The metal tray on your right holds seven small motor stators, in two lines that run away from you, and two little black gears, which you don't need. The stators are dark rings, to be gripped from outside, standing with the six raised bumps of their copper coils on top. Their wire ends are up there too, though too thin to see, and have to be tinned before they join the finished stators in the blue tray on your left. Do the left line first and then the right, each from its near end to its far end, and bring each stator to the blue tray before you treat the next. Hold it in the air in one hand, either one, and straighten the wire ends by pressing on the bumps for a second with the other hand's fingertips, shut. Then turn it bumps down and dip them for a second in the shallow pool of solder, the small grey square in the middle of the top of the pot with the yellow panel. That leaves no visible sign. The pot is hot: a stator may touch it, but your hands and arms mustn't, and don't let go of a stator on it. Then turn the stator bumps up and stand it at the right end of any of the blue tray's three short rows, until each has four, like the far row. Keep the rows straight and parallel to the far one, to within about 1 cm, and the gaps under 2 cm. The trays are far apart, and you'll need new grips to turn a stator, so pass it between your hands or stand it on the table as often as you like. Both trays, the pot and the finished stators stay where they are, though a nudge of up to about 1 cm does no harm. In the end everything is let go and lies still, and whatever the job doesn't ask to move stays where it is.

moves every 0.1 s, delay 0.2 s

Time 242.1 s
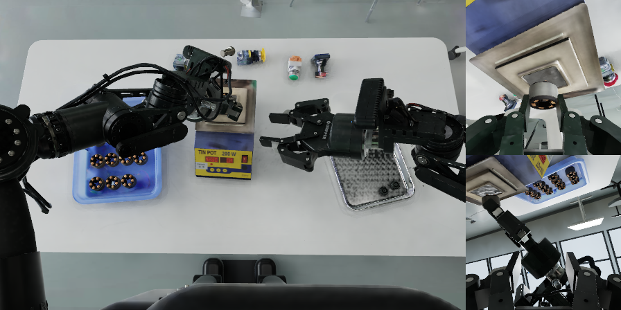C573 R510648305411540524466478409051e609592254 L492677335530584544585497448033e428590278

R493501522503499500500 L501468485490491489490
R493501523503499500500 L501469485489490490490
R493501521 L502470486489491490490
R494500519502499500500 L502471486490491490490e491478491
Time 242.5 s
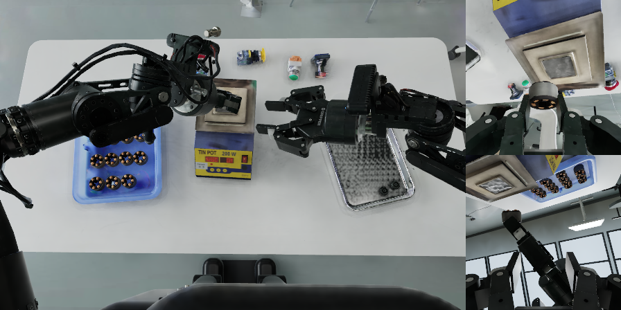C573 R508649312411539524467481408051e605593259 L493666330537586536589479460033e423584275

R483505514 L501476489492493492490e494478491
R472510511 L500479493495495494490
R465513507 L500488496497497497490
R466512507 L499496499
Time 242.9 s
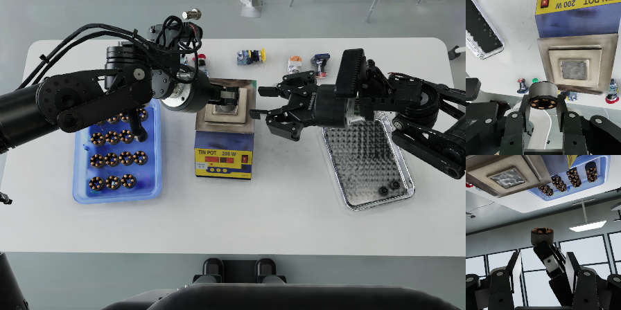C573 R504651319411540524467484407051e599596264 L493656324544585529589463475033e419578272

R475508505
R484505502 Le505490498
R493502502e497508501 Le505490498
R497499501 L501498501
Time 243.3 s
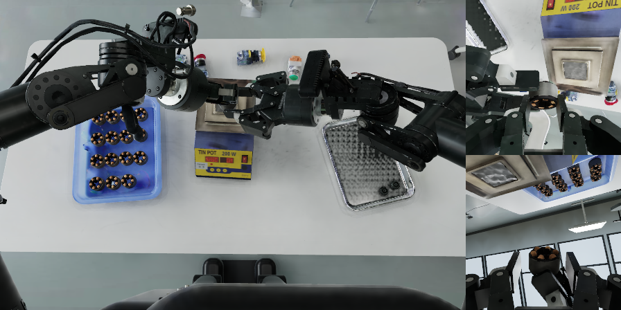C573 R493655322411540523468484407051e591601269 L493654323544585528589461477033e419576272

R500500501500501501471
R500500501500500500471
R500499500500500500482
R500499501500500500490
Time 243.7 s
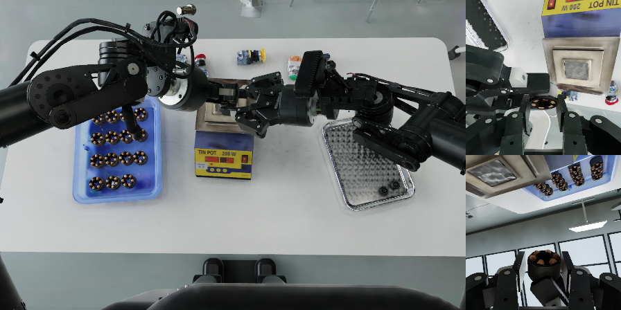C573 R492656322411539523468483407037e591602270 L493654324544585528589461477033e420575271

R500499501501500500490 L495490496500500500519
R500499501500500500490 L490481493500500500519
L486473491501500500514
L484469491e488476480
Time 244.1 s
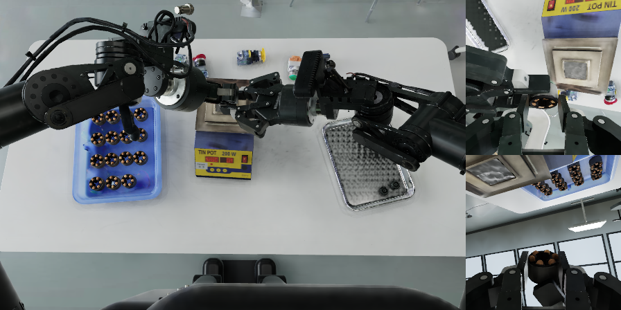C573 R492656322411539523468484407034e591602270 L492652322544585528589461477043e419573270

L488474493e493478483
R500499500480509506490 L491481495502500499500
R500500500459518511490 L492486492502499499500
R501502499452521512490 L495494494503498499500
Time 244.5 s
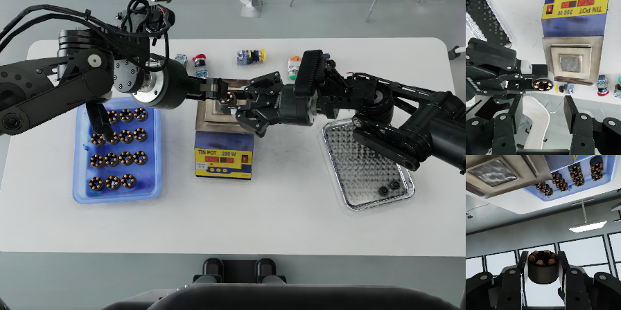C573 R492655322411539524466477409034e591603270 L487641319545585529589461477051e414566264

R501502499452521512490 L499500496503499499500
R500502498452521512490 L500505496502499499500e502493495
R500502498452520512490 L500506497503499499500e503492496
R500502497451520513490 L501504496503499500500
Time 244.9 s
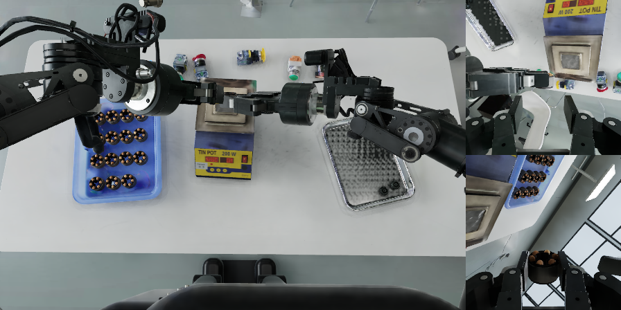C573 R492655323411539525454421459034e592606268 L486639317546583533589460477051e411564261

R500502499452520512490 L501504495503499500500
R500503498452520512490 L501506497503499500500
R500502499452521512490e502514495 L502509499502499500500
R500502498452520512490e502515495 L508519505
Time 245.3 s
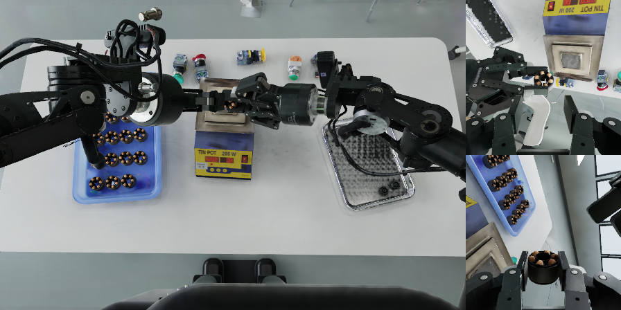C573 R492655323411538524472411536034e593610267 L486641316546581537589461477051e412562260

R499501497452520513490 L514527509
R499502498473511507490 L516531512
R499502497493502502490 L516531513
R499500498 L511524509
